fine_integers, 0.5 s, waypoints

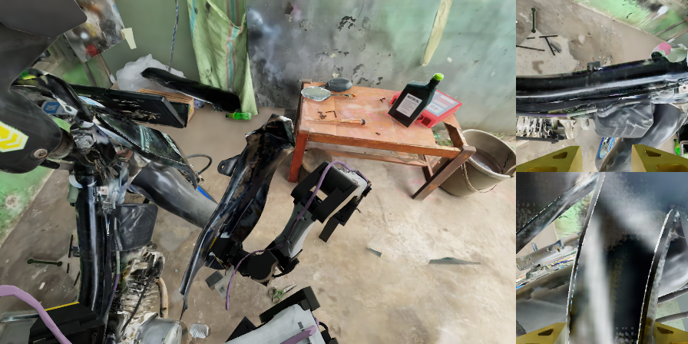R 223 139 459, 97 24 -6, 6 2 100, 35. L 183 386 777, 87 2 -49, 37 -69 62, 24. Camera -28 231 1151, 38 -45 -81, -76 -64 0
22307,13934,45853,11152,14388,13456,3480,18302,38580,77733,22311,9636,13085,2382

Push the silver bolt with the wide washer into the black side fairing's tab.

23286,5541,41069,12910,15806,12121,0,17757,37041,76385,24527,6642,13235,2362
